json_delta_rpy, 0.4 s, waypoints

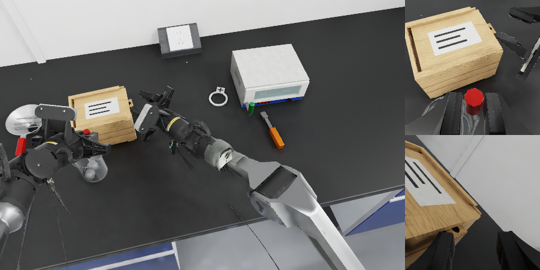R 613 75 108, 82 57 -8, 49 -60 63, 33. L 467 201 191, 72 -28 -64, -36 -93 0, 15. Camera 18 34 778, 55 -13 -82, -23 -97 0

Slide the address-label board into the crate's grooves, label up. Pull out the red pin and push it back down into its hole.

{"right": {"position": {"x": -5.2, "y": 19.6, "z": 2.9}, "rotation": {"roll": 0.0, "pitch": -0.4, "yaw": 0.9}, "grip": 0.34}, "left": {"rotation": {"roll": 0.0, "pitch": 0.0, "yaw": 0.1}, "grip": 0.00}}
